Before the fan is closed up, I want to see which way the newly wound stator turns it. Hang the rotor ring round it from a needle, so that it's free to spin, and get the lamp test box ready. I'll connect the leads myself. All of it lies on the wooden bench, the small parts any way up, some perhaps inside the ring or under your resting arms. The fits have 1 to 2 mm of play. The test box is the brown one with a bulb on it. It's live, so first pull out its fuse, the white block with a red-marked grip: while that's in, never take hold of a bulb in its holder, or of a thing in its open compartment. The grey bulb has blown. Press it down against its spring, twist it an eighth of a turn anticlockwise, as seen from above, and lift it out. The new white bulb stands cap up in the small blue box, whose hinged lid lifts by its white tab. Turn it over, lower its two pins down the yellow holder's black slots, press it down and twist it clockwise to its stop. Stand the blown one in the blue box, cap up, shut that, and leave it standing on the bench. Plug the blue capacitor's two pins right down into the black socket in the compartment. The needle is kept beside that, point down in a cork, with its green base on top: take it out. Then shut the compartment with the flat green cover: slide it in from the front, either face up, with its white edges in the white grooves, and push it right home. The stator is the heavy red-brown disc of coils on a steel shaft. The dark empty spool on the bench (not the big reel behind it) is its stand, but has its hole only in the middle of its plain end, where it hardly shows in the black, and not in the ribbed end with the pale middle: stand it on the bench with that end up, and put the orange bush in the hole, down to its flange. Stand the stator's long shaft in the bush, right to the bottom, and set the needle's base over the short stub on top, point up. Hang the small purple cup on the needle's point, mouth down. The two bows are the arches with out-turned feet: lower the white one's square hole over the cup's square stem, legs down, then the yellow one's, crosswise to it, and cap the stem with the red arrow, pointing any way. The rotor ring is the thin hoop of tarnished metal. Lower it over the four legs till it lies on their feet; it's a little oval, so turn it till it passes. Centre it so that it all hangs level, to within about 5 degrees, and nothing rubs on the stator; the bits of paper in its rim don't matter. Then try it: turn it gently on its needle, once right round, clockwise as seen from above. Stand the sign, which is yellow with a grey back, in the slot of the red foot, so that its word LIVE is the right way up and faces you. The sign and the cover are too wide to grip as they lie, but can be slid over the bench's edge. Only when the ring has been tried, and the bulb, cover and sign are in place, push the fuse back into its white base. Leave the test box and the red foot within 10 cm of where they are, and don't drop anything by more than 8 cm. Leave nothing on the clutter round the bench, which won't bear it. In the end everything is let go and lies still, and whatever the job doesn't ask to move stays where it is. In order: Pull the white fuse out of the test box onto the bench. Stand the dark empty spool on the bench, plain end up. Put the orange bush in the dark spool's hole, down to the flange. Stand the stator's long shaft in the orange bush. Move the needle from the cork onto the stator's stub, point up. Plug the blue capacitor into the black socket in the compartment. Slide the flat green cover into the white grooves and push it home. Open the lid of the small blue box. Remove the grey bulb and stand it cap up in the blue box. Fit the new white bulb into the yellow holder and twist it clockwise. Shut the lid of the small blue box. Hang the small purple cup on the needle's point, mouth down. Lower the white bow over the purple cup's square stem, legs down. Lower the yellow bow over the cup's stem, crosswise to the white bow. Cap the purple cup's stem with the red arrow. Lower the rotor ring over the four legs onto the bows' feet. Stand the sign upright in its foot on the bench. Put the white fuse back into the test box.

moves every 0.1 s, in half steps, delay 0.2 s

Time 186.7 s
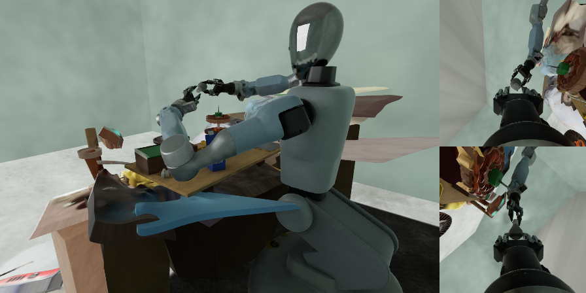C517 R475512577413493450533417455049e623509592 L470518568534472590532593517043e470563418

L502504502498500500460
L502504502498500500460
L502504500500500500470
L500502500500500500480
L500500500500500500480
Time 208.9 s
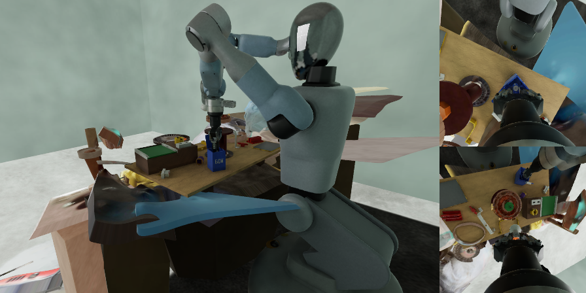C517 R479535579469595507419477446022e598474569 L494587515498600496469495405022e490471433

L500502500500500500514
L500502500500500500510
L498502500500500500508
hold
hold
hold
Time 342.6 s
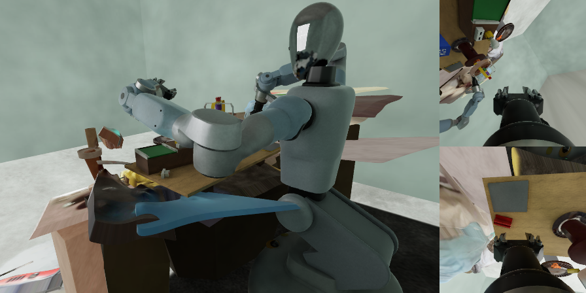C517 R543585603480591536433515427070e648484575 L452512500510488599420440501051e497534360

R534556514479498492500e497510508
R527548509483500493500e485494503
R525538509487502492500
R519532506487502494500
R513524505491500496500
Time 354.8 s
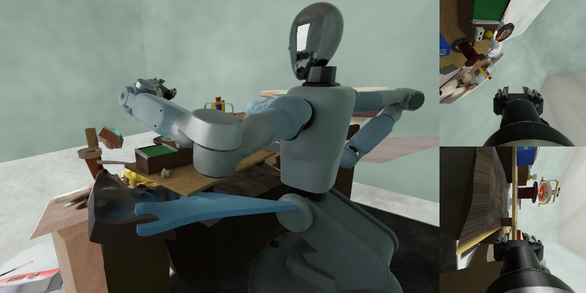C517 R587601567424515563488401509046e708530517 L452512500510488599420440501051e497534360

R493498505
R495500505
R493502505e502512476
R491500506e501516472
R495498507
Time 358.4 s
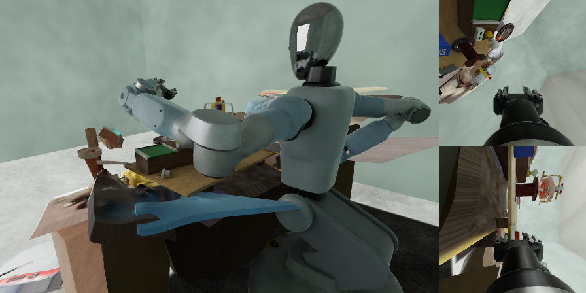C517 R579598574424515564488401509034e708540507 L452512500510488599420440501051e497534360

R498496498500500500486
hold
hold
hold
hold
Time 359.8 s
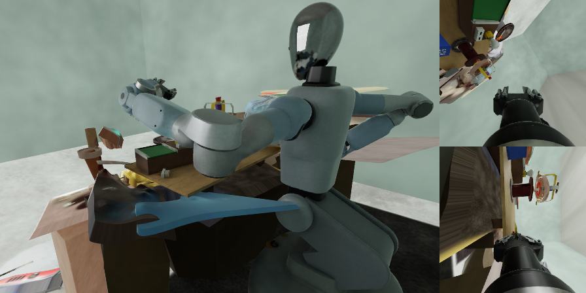C517 R579589574422517560491402515005e708531506 L452512500510488599420440501051e497534360

R499458506474476509496
R499456506474476509496e489432514
R500458510475476505496e487434518
R498460510473474501496
R498458512477474494496
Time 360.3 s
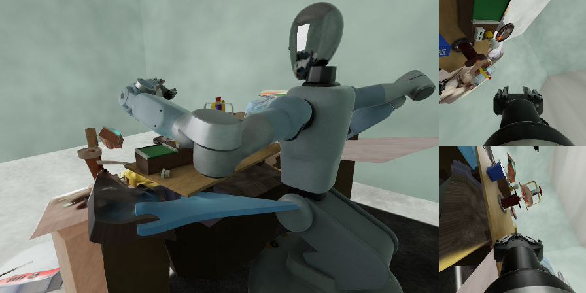C517 R578579576409521537495408540005e706512509 L452512500510488599420440501051e497534360

R497460516480474486496
R493462517484474479496
R492466519487476473496
R490470519487480469496
R488474518490482466496
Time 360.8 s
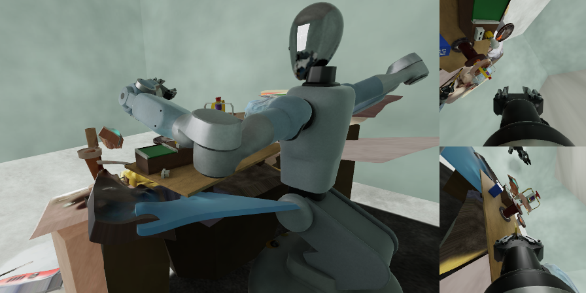C517 R574569579409541508470423556005e699494516 L452512500510488599420440501051e497534360

R487478518492484464496
R486480522492486464496
R484480521492490464496e474478550
R482482521493492462496e476488554
R474478520492494464496
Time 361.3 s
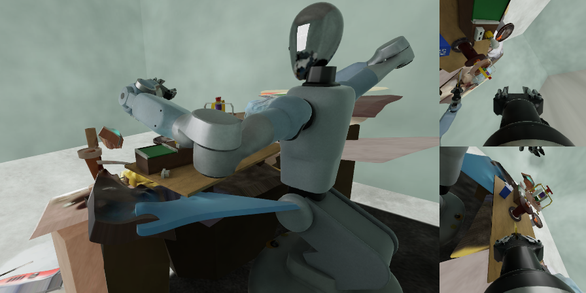C517 R571567583426566493443442558005e689481526 L452512500510488599420440501051e497534360

R473482524494498464496
R469486523494502464496
R466488520492504464496
R462490519492510464496
R459492521492514466496
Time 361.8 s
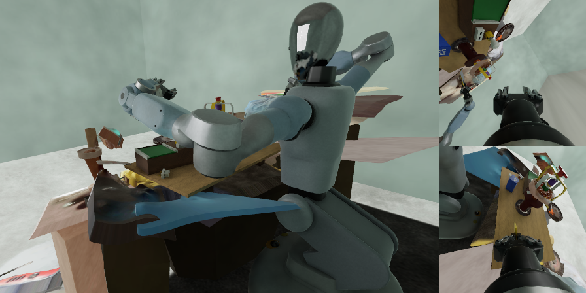C517 R563565587455588487427472563005e673472541 L452512500510488599420440501051e497534360

R458494521492518468496
R455498524493522470496
R454496526495524471496
R454496526497526473496
R454494530498528475496e393480517
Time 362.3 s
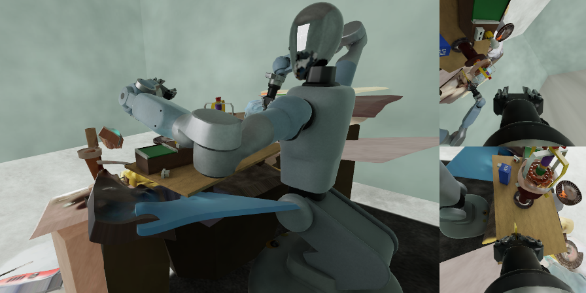C517 R555565592477596486435495576005e650461549 L452512500510488599420440501051e497534360

R456494530498526475496e399488516
R470494521499516486496
R472494519502512490496
R476494520500516488496
R472494517500514488496
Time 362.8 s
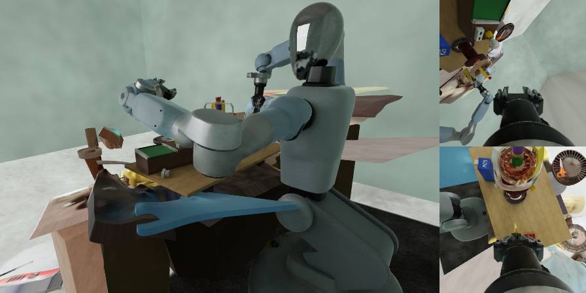C517 R549565598493599488451507587005e627456552 L452512500510488599420440501051e497534360

R478494518501512492496
R486496512501506496496e456492484
R488496508501506496496e457492482
R492496511501508494496
R490498510501506496496
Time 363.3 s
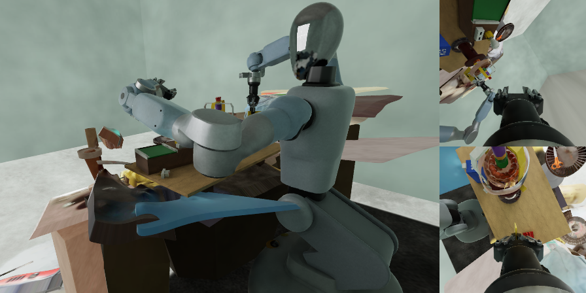C517 R545564601501599489461510591005e615456550 L452512500510488599420440501051e497534360

R488498510501506496496
R488496508501506496496
R488496508501506496496
R491498504e477500494
R495498503e485500493
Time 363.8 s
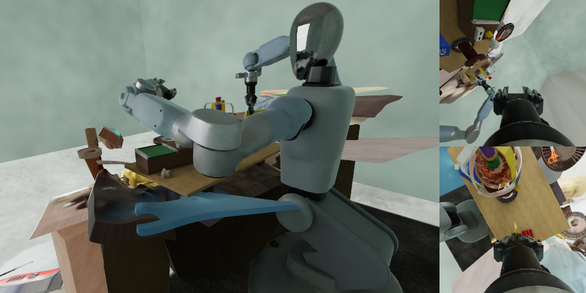C517 R543564603504599490466511593005e609456549 L452512500510488599420440501051e497534360

R499498504
hold
hold
hold
hold
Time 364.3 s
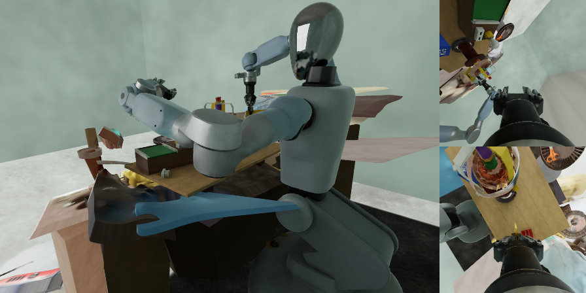C517 R543564604504599490466511593005e609455548 L452512500510488599420440501051e497534360

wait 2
R512486478495500505496 L515508505501506494482
R524472458492500509496 L533516510503512486482
R528460446492502513496 L542526514504514480487
R527460442491502515496 L544528512502516480500
R527460442491502515496 L544528512502516480500
R520474459494500509496 L529518509502510488500
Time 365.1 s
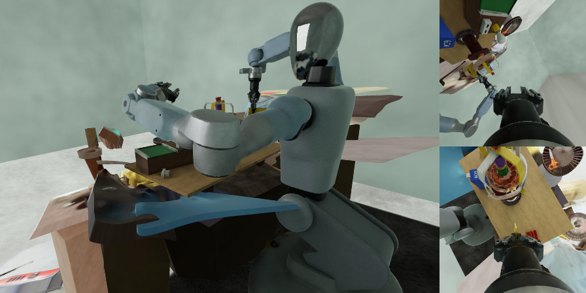C517 R548556593494598483466514593005e620452543 L460515501518482597413452508034e497534361

R516472458492500509496e535488466 L533520508500512488500
R516464448489502514496e546488460 L541518510503516482500
R520456447491502517496 L547524511502516480500
R515472462494500509496 L531520508501510486500
R509472461492500511496 L532514504503510486500
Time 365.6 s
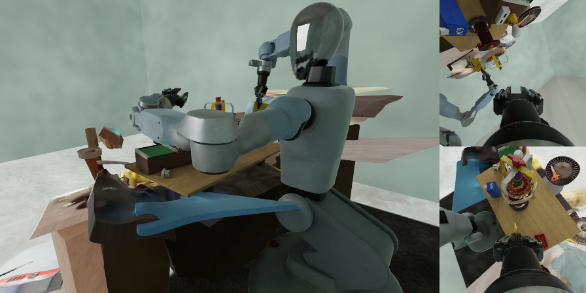C517 R551548582484596476465517592005e632450536 L468518503526477594409463516034e495533362

R508462449489500514496 L542512504503514482500
R509454443488502518496e552500459 L550518503502516480500
R505470460494500511496e527496464 L536514503500512488500
R501470464492500511496 L536512501502512488500
R493460452487500516496 L543506498505514483500
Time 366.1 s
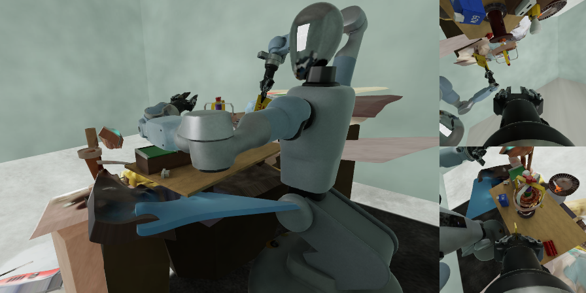C517 R553539570473591469463520591005e644450530 L477521503532472590407475525034e495533362

R492450446486500520496 L551512497502516478500
R495468462492500513496 L537508499501510486500
R490468464492500513496 L537506497503510486500
R482458454487500518496 L542504494505512483500
R479450449486500522496 L550508493504516480500
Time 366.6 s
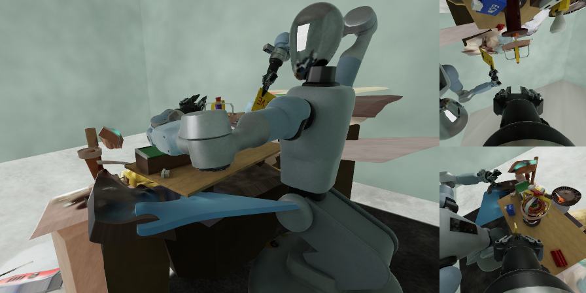C517 R550530559461583460461524589005e652452526 L486521502536463586407487534034e494533363

R488470467492500513496 L533506496501512486500
R486470467492498513496 L531504496503510486500
R475460457487498518496 L536502490505512483500
R472452452486498520496e523510496 L545504490504516480500
R484470466492498513496 L529504495503510486500
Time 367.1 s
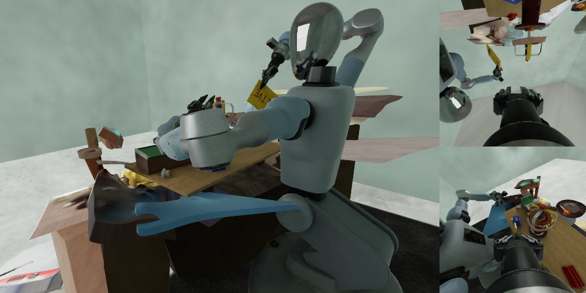C517 R543518547448569450456528585005e659455526 L495522499540454579411500545034e493532364

R477472469492498513496 L525502495503510486500
R464460463488500518496 L528498491503514482500
R461456458486498520496 L532500490504514480500
R477472471492498513496 L523502494503510486500
R473474473492498511496 L518500493503510484500
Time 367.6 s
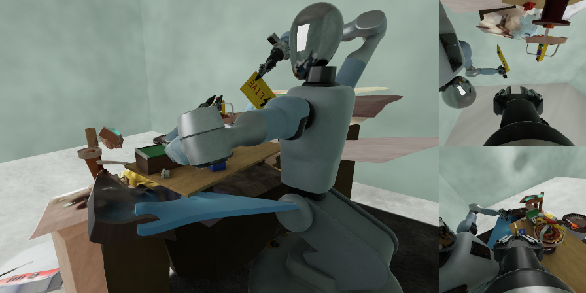C517 R536509539439556444451530582005e661456527 L501521497540446574416510553034e491532366

R462462464487498516496 L514494490506512481500
R457458459484498519496 L518496489506514481500
R472476474490498512496 L514500492503508486500e495512505
R470478474492498511496 L505496493503508484500e500514502
R456464472489498516496 L498490487504510480500
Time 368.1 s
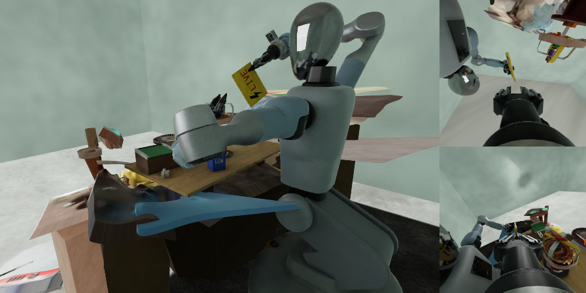C517 R527500532434542438446531578005e661457530 L505520495539438568423519561034e488532368

R452462465487496518496e487504536 L498490487504512478500
R468478476490498510496e492506531 L499492492503508486500
R468476474490498512496 L499496494502506490500
R460466472489498516496 L495494493502504488500
R462474473490496512496 L495496495500504488500
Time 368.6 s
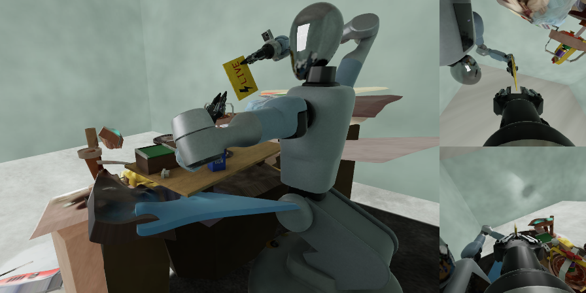C517 R516491525429526434441531575005e658458536 L503517492534430563431527567034e487534369

R469478478492498511496 L497496493502506490500
R478486486495500507496e496512534 L499498496501504494500
R484490487495498505496e499516536
R486488487495498505496
R484488489497498506496
